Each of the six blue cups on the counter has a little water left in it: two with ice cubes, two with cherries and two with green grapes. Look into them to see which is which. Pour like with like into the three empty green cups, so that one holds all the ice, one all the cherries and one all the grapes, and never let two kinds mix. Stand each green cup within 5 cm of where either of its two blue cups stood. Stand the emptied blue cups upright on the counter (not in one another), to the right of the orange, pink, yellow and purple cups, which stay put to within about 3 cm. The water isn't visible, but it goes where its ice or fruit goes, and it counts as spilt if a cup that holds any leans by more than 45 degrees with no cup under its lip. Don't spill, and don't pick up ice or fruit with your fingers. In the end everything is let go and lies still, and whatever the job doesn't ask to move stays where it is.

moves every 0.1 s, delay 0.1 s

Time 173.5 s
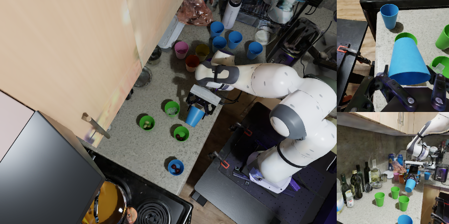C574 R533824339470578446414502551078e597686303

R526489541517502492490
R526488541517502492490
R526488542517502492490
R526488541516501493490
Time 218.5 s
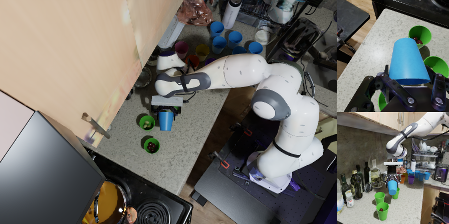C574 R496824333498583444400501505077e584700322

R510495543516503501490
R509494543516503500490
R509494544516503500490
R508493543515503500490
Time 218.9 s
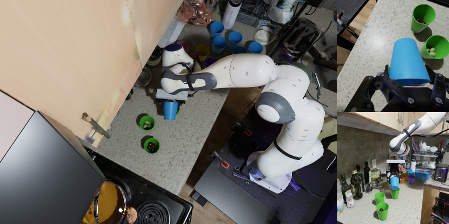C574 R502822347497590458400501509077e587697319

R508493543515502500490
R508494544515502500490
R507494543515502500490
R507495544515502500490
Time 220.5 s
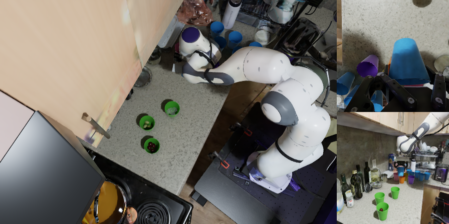C574 R524815403505599516402501520077e592693317

R497505547514501500490
R496507548514500499490
R495509549513500499490
R494510550513500499490
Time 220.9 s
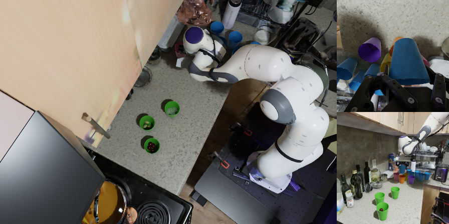C574 R530814416508595530403501523077e592695318

R493510551513500499490
R493511552514500499490
R493512553514500498490
R493512552514500498490
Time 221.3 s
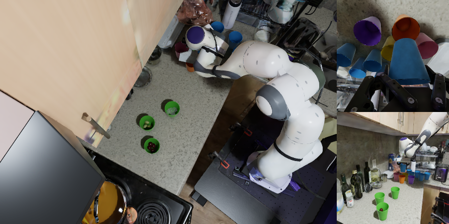C574 R535814430512590542403501526077e590697322

R493513552513500498490
R492513553514500498490e484529528
R492514553514499498490
R492515553513499498490
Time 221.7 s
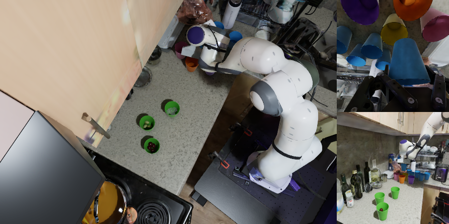C574 R540813443517582554404501529077e588702327

R493516554512499499490
R493516554512499498490
R490522548510498499490
R487528542508498499490
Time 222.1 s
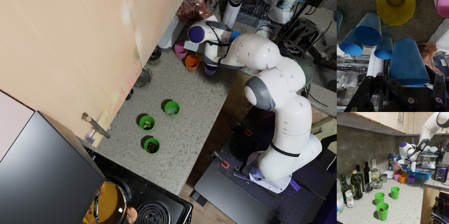C574 R546814457521575562405500532077e586708332

R482540530505497500490
R479549520503497500490
R477556513502496501490
R476556509501496501490
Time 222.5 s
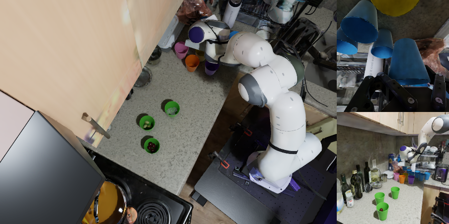C574 R547823463523573565406500533077e583714337

R477548507501496501490
R477542506501496501490
R477537506501495501490
R478533505501495501490
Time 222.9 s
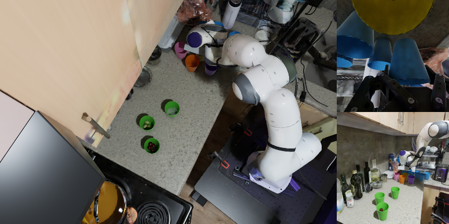C574 R547833463523573564406500533077e580721340

R478531504501495501490
R479528504501496501490
R479527503501496501490
R479526502501495501490
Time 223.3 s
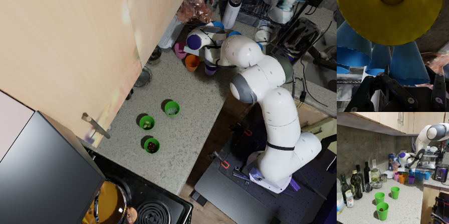C574 R547837464523573565406500533077e579724342

R479526502501495501490
R479526502500495501490
R479524502500496501490
R479521501500496501490
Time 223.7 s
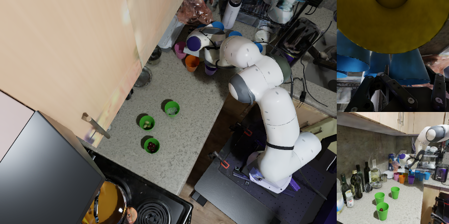C574 R547840464523573565406500533077e578726342

R480518501500496501490
R480517500500496501490
R480516500500496501490
R480516500500496501490
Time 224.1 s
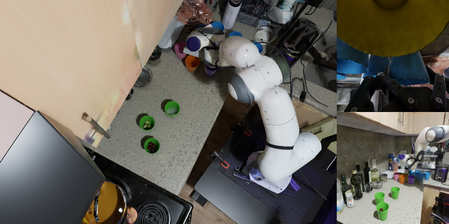C574 R546841464522573565405499533077e578727343

R483515500500496500490
R488511501
R494506501
R498501502
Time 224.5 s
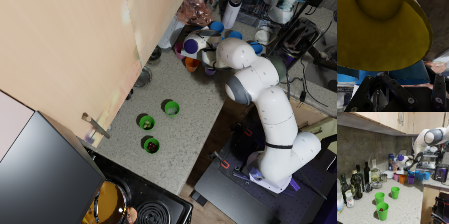C574 R541845464520572566404500529077e576730343

hold
R502499499
R503499499
R503499499
R502499499
R502499498
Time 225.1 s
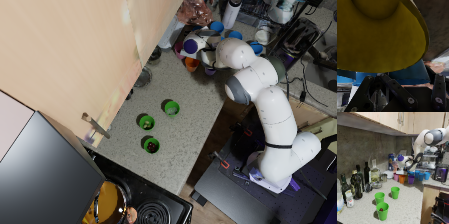C574 R541845465520572566404499529077e576731344

R501499498
R500499498
R500499498
R500499498
R500499498
R500499498
R500499498
R501499498
R501499498
R502499498
R502499498
R501499499
R501499499500500500514
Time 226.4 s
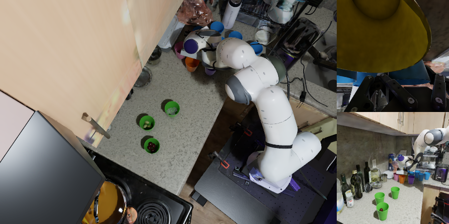C574 R541845464520573566404499529077e576730344

R500499500500500500511
R500500500500500500511
R500500500500500500505
hold
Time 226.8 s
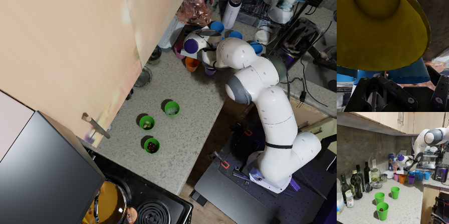C574 R541844464520573566404499529087e577729343

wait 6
R499491498
R499482496
R498466492
R498454488
R499444485
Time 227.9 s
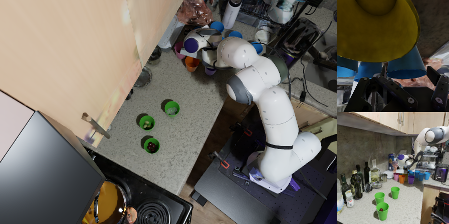C574 R540838464518572567404497529087e578725341

R500439481
R502445480498501498500
R504452480498502498500
R506471484497502498500
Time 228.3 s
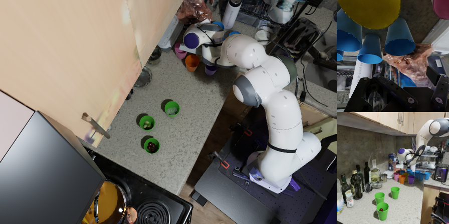C574 R538820461517571568404496527087e581715336

R507487488497502498500
R507499491497502498500
R506504494497502498500
R505504496497502498500
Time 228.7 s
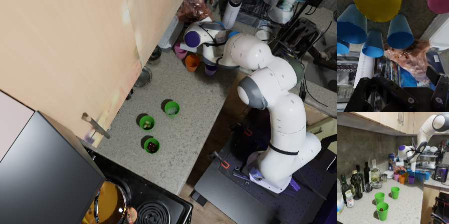C574 R538816458517572568404497527087e582711333

R504502498498502498500
R502500499
hold
hold
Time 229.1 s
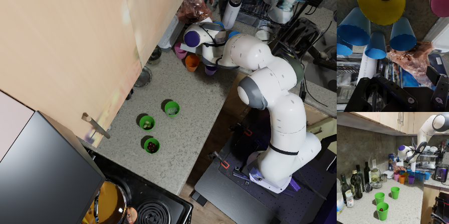C574 R540817458519573566404499529087e582711333

R499498501
R499498501
R499499502
hold
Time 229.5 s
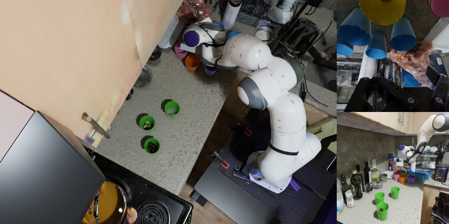C574 R539817458520573566404499529087e582711333

hold
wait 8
R507498502496500502500
R515495504491500503500
R526489506485500505500
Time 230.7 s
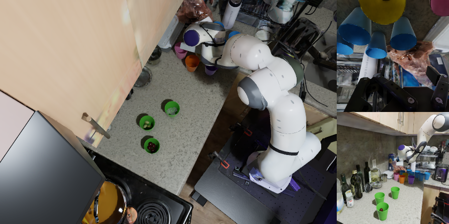C574 R541817458520575564405500530087e584710334

R534483508482499506500
R539478508480499507500
R540476507479499507500
R538477505479499508500
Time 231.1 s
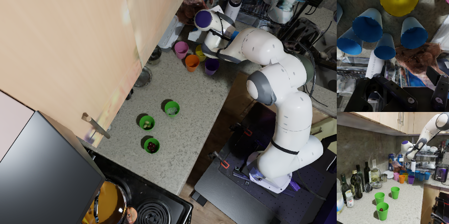C574 R552813461515587547405500531087e592709336

R535478505478499508500
R534479505478498508500
R532480507480498508500
R522487508486499506500
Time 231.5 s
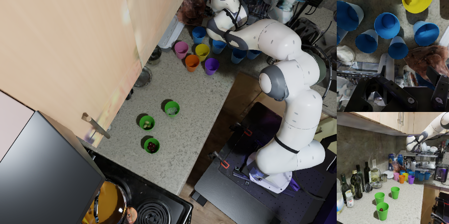C574 R564806462509596526405501530087e601709339

R518492510488500506500
R515496510488500505500
R514496510489500505500
R515495511491500505500
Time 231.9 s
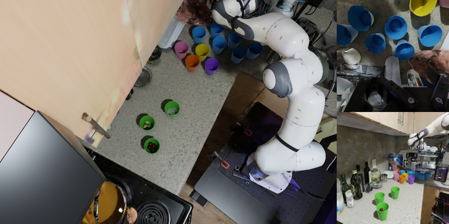C574 R569803462505599513404501530087e604712342

R512496511494501504500
R511496510495501503500
R510497508495501503500
R510496508495501503500
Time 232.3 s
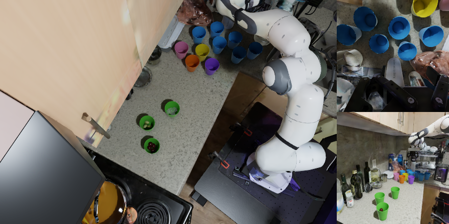C574 R572802464503600507404501529087e605716345

R511496508495502503500
R512496508495502503500
R511497508496502503500
R509498508498502503500
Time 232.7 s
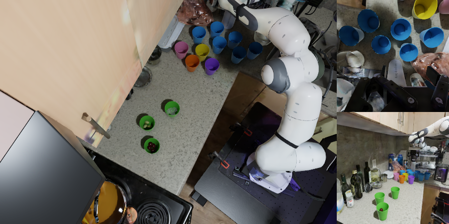C574 R574801464501600502404501529087e606719347

R507500507
R506500505
R505500504
R505500504
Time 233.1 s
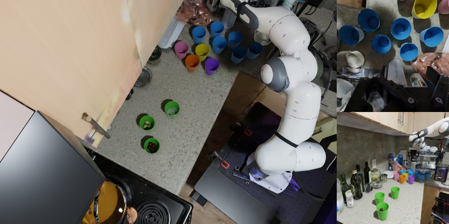C574 R575801465500600501404500529087e606721348

R506499503
R506500503
R505500502
R502500501
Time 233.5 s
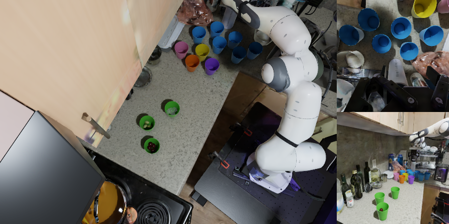C574 R576800466499600501405499530087e607721349

hold
hold
hold
hold
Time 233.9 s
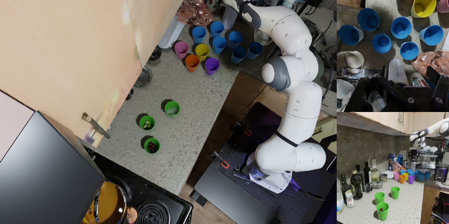C574 R576800466498600501405498530087e607721349

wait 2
R496500492500497498500
R490500484501495498500
R483500472501491498500
R479498462502487498500
R480496457504485498500
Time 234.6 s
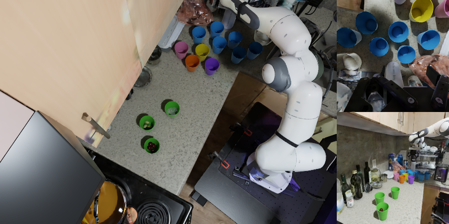C574 R570801462498600500403498525087e607718347

R481494453504485497500
R484494449504484497500
R486494449505485497500
R487495450505484498500
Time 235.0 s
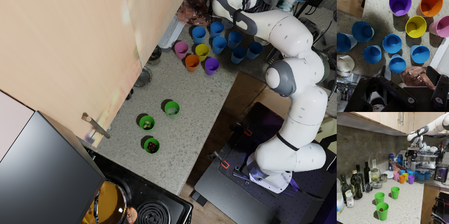C574 R560800450498600501401498512087e606709340

R487495449505484498500
R488495451505485498500
R488494451505485499500
R487493451505485499500
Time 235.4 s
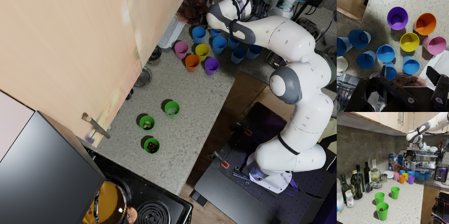C574 R552799438498600503400498498087e605701332

R487493453505485500500
R486492453505485500500
R486491453505485501500
R486491453504486501500
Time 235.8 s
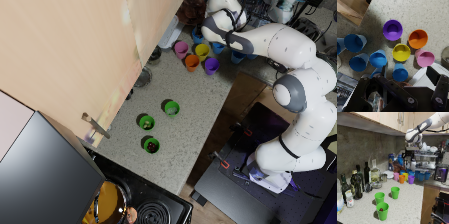C574 R545797426499600505401500483087e604695324

R485490453504486502500
R485490454504486502500
R485490456505486502500
R485489456505486502500
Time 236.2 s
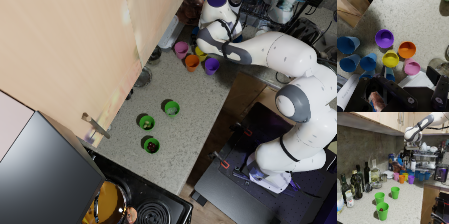C574 R537795413497600506405499469087e603690315

R484488456505486502500
R484488457505486502500
R483487457505486502500
R483487457505486502500
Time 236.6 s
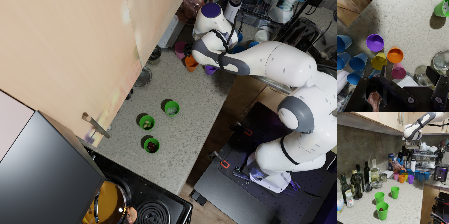C574 R529792401495600507410498456087e602687307

R484487459505487502500
R484486460505487502500
R485486462505488502500
R491489473505491502500
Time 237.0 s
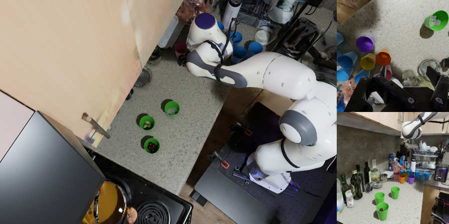C574 R522788389493600507416498445087e601684299

R494491477504492502500
R496492481504492502500
R495493482504493503500
R496493484504494503500
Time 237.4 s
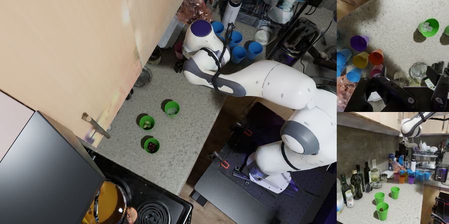C574 R518786382492599508421499439087e601683293

R498494488504495502500
R500495491504496502500
R500496492503497502500
R500496492503497503500
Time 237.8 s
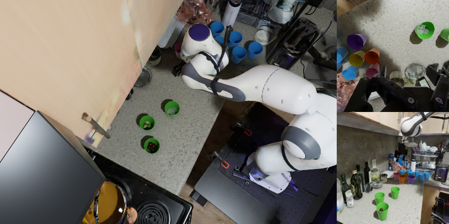C574 R516785378492599508423499436087e600683290

R499496492503497503500
R499495492503496502500
R500495493503497502500
R501496495503497502500
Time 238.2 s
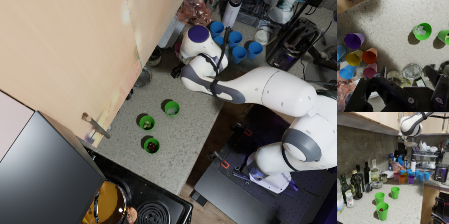C574 R514784376491599508425499434087e600683289

R503497496503498502500
R504498498503499502500
R505498499503499502500
R505498499503499502500
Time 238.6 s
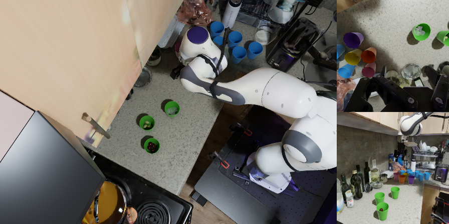C574 R514784375491599508426499433087e601682288

R504498499503499502500
R505498500503500502500
R505498501
R504499501
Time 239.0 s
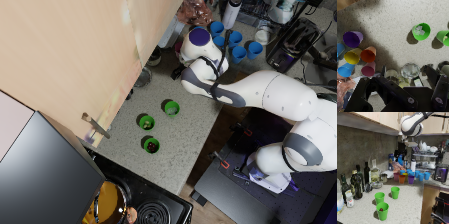C574 R514783375489599510426499432087e601682286

R503499502
R500500502
R499500502
R498501502
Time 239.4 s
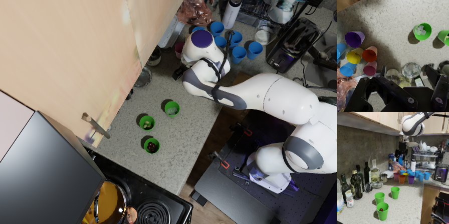C574 R515783375489599511426500433087e601682284

R498501501
R498501501
R497501501
R497501501
R497501501
R497501501
R498500501
R498499501
R498499501
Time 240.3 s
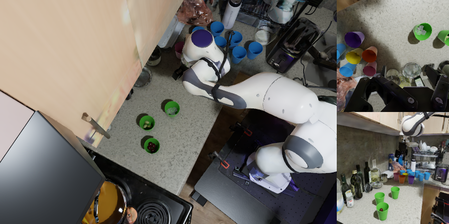C574 R515783375489599511426499433087e601682285

hold
hold
hold
hold
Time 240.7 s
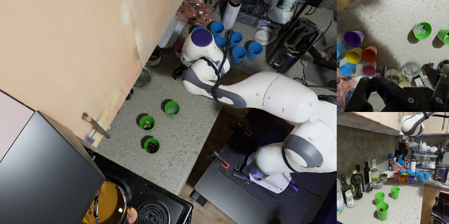C574 R515783375489599511426499433087e601682286

hold
R496507495500502499500
R490514492500504500500
R483525487501508500500
R477533485502511500500
R476538484502513500500
R474540482502514500500
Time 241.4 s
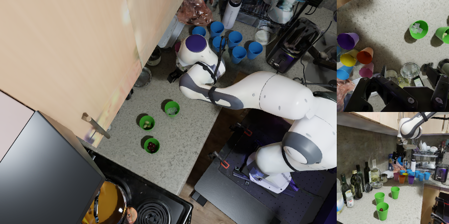C574 R508790372489599511422498438087e599683290

R473540481502514501500
R473538481503514501500
R472537480503515501500
R470536479503515501500
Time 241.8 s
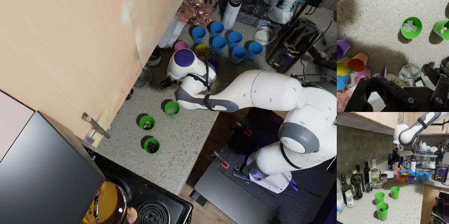C574 R501801366490598514414499448087e596685298

R470535479502515501500
R467533480502515502500
R465531482502516502500
R465530483503516502500
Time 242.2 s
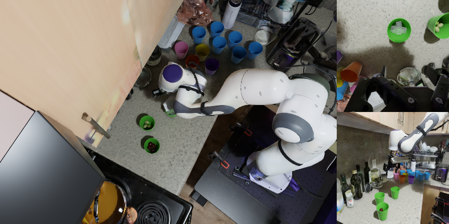C574 R492810359492598517408499460087e592689305

R463529481503517501500
R462527480503517501500
R463525481503517500500
R475518488503513499500
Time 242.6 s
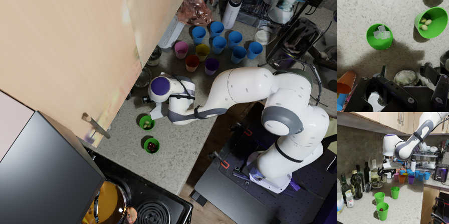C574 R481818352492598520403497474087e585694311

R479514491503512498500
R483511493503511498500
R484509494503511498500
R485509493504510498500
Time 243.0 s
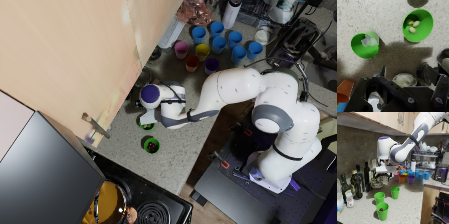C574 R475821349494598521401497484087e579697313

R490508495504507498500
R492507496503506498500
R495505498503506498500
R495504498503506498500
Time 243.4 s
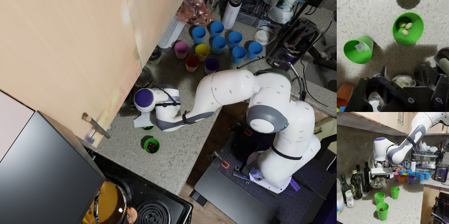C574 R471822346494598521401497489087e576699314

R495504498504506498500
R494504496504506498500
R495505496504506497500
R498504498503505497500
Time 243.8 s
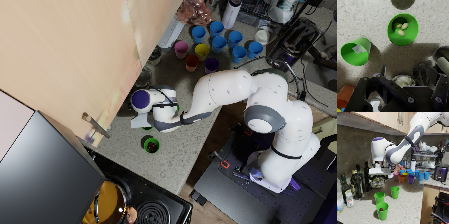C574 R469822345495597522400497493087e574701314

R500504500503503498500
R502503502503503498500
R503503502503502498500
R503503501503502498500
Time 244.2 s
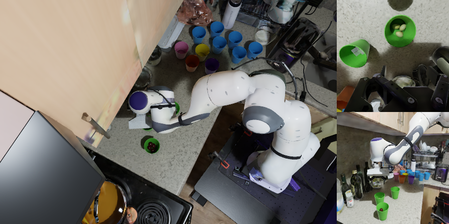C574 R468822345496597523400498494087e573701313

R502503500503502498500
R501502499
hold
hold
